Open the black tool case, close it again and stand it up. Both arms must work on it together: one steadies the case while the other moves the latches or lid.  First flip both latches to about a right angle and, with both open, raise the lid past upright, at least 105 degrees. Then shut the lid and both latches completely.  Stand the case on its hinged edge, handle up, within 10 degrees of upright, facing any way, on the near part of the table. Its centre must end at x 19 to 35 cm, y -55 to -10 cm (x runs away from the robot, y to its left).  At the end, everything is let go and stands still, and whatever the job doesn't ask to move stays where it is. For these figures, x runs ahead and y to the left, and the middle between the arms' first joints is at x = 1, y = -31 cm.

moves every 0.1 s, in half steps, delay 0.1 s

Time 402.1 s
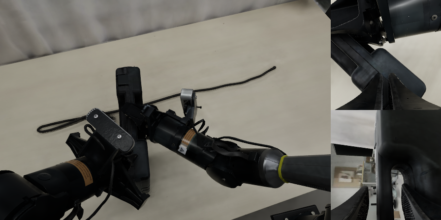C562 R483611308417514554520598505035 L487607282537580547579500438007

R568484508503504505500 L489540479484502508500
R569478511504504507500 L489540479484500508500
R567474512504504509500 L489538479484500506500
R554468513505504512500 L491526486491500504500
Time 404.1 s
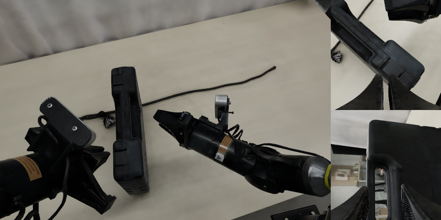C562 R500613305417517553523597504035 L477596280536581546579499439007

R506470520506506510500 L499492494
R506470520506506510500 L499492494
R504470517506506510500 L499492496
R504470517506504510500 L499492496
R504470517506504510500 L501492496
R504470517506506510500 L501492494
R504470517505506512500 L501492494
R504470517505506512500 L499492496
R504470517506506510500 L499492496
R506472520506506510500 L499492496
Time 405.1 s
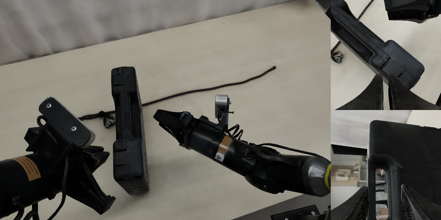C562 R500613305417517553522597504035 L477595280536581546579499438007

R506472520506506510500 L501492494
R504472517506504510540 L501492494502500499540
R504472517504504509540 L499492496502500499540
R504472517504504509540 L499492496503500497540
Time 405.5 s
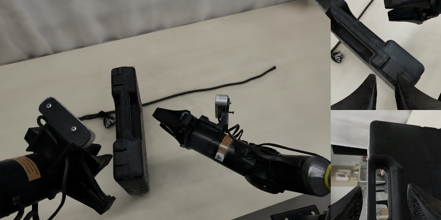C562 R500613305417517553522597504059 L477595280536581546579499439030

R504472517504506509531 L499492496502500499540
R504472517506506510518 L499492496502500499540
R504472517506506510506 L499492496502500499530
R506472518506506510500 L499492496502500499514
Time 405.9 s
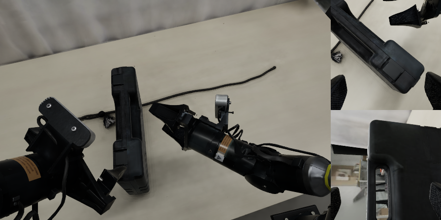C562 R500613305417517553522597504098 L477595280536581546579499439086

R506472520506506510500 L499492496
R506472520506506510500 L499492496
R504472517506506510500 L499492496
R504472517506504510500 L499492496
R504472517506504510500 L499494496
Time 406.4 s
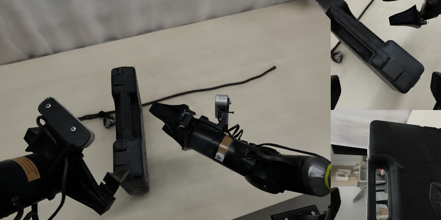C562 R500613305417517553522597504099 L477595279537581546579499438099

R504472517506506510500 L499496498
R504472517504506509500
R504472517506506510500
R506472518506506510500
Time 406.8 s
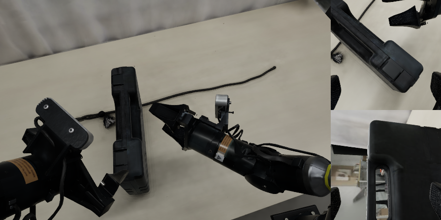C562 R500613305417517553522597504099 L476595279537581546579500438099

R506472520506506510500
R506472520506506510500
R504472517506504510500
R504472517506504510500
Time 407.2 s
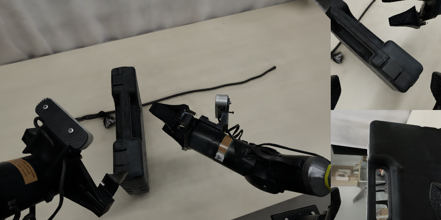C562 R500613305417517553522597504099 L476594279537580547579500438099

R504472517504506509500
R504472517504506509500
R504472517506504510500
R504472517506504510500
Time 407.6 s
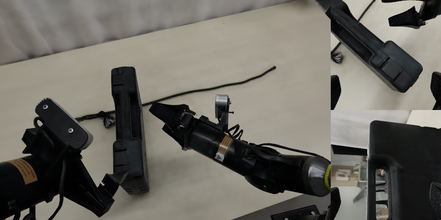C562 R500613305417517553522597504099 L477594279537580547579499438099

R504472517504506509500
R504472517504506509500
R504472517504506509500
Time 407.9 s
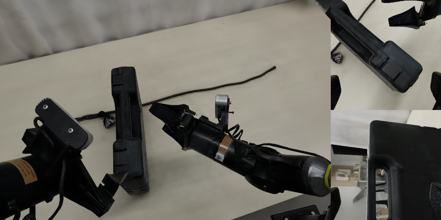C562 R500613305417517553522597504099 L477594279537580547579499438099

R504472517506504510500
R504472517506504510500
R504472517504506509500
R504472517504506509500
R504472517504506509500
R504472517506506510500
R504472517506506510500
done
